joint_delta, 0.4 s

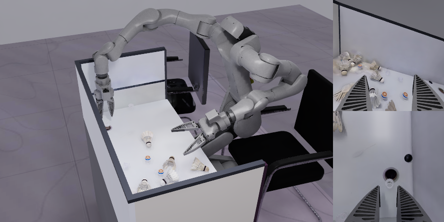R joints 36 -32 -132 -71 40 -27 60, 593 -248 72, 0 0 -100, 100 -3 0, 46. L joints 140 -16 -9 -169 -17 31 -12, 362 246 197, 94 -3 -33, 8 -95 31, 119. Camera 846 1424 1231, -28 -78 -56, -94 34 0

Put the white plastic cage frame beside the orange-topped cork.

R501501497500500500498501 L500500500500500500500499
